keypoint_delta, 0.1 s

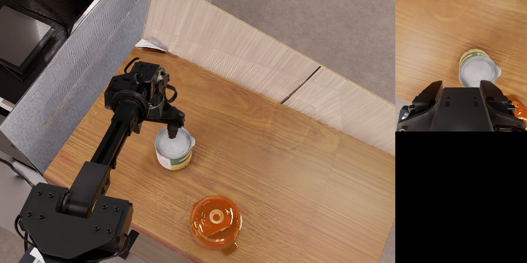R -72 765 371, 0 100 -1, 99 0 -16, 48. Camera 870, 0 90 43, 100 0 0

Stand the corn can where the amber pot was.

R502483498495501503504501501
